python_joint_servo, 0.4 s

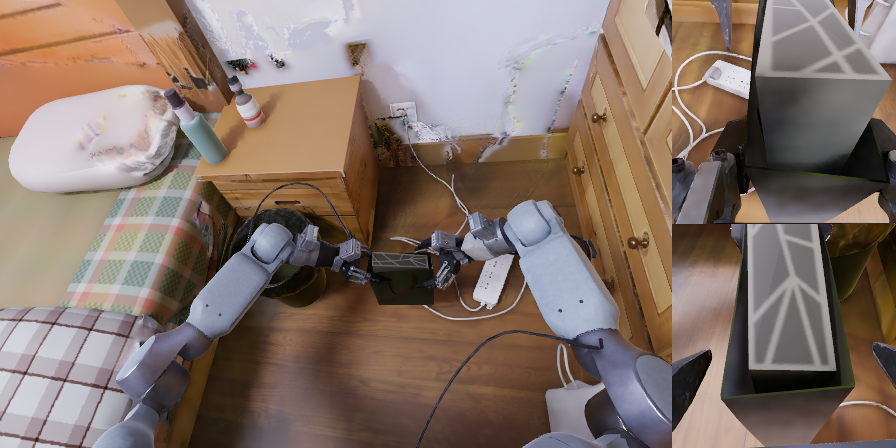R joints -32 36 -2 64 27 5 -78, 503 -282 316, 17 80 -57, 98 -20 1, 100. L joints 5 -83 37 -49 -24 7 64, 514 -213 322, -18 -82 -55, -98 21 1, 50. Camera 75 -248 1186, 58 14 -81, -13 -96 -26
right.servo_j([-0.563, 0.634, -0.041, 1.121, 0.468, 0.083, -1.358])
right.gripper.move(0.100)
left.servo_j([0.081, -1.452, 0.643, -0.857, -0.418, 0.128, 1.115])
left.gripper.move(0.050)

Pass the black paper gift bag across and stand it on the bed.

right.servo_j([-0.528, 0.601, -0.116, 1.026, 0.527, 0.167, -1.383])
right.gripper.move(0.101)
left.servo_j([0.020, -1.383, 0.608, -0.992, -0.452, 0.247, 1.149])
left.gripper.move(0.009)
